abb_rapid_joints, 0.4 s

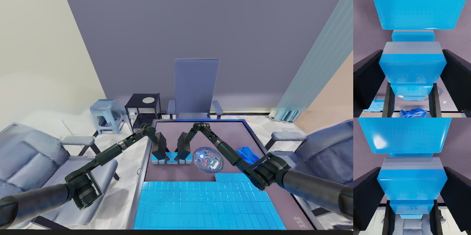R joints -44 99 61 -44 37 79 114, 595 4 68, 0 40 -91, -100 0 0, 51. L joints -126 -95 138 -66 -39 77 -135, 596 63 68, 1 -40 -91, 100 2 0, 51. Torso joints 84. Base. Camera 101 -2 769, 80 0 -61, 0 -100 0
T_ROB_R: MoveAbsJ [-44.4,98.7,60.9,-44.2,36.5,78.6,113.8], vmax, fine, tool0;
T_ROB_R: g_MoveTo 50.8;
T_ROB_L: MoveAbsJ [-126.2,-95.4,137.8,-65.7,-39.4,77.5,-135.4], vmax, fine, tool0;
T_ROB_L: g_MoveTo 50.9;
Set_torso [83.9];
Set_base [0.0,0.0,0.0];

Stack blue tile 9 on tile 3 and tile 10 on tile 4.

T_ROB_R: MoveAbsJ [-44.5,98.9,61.0,-43.8,36.4,78.0,113.5], vmax, fine, tool0;
T_ROB_R: g_MoveTo 45.4;
T_ROB_L: MoveAbsJ [-126.2,-95.1,139.3,-65.5,-40.5,76.2,-135.5], vmax, fine, tool0;
T_ROB_L: g_MoveTo 45.2;
